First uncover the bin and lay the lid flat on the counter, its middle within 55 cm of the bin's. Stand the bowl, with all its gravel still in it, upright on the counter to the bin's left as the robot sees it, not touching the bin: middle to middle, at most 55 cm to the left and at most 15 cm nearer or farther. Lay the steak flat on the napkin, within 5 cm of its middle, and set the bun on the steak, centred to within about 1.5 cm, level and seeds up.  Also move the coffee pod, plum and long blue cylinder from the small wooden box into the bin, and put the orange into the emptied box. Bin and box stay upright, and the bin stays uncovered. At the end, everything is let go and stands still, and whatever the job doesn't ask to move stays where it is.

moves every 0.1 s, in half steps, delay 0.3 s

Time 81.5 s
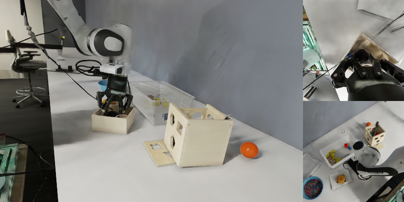C518 R466584437489598484589517542056e401448384

R488384505
R502356510499496502490
R515340516497492500490
R537368527497480500490
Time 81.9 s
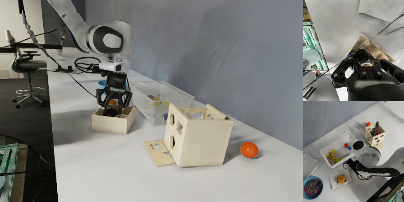C518 R466581438489598484589516543056e400448383

R557402538496470499490
R564438539494466500490
R574464546492460501490
R583480554490456502490
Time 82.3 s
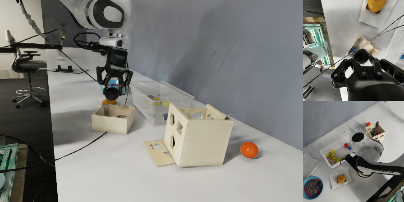C518 R467558442490599486587515547056e393446375

R579492550490462502490
R583498556489460504490
R586500559487458502490
R579500552489462501490
